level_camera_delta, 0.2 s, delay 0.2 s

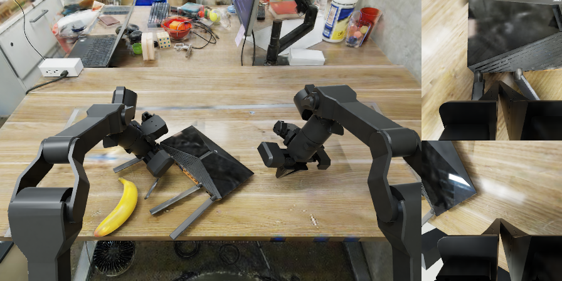R 168 573 429, -37 93 -5, 89 37 25, 0. L -151 597 513, 37 87 31, 64 0 -77, 0. Camera 622, -1 72 69, 100 1 0

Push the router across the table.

R500500500 L513505515500504500500
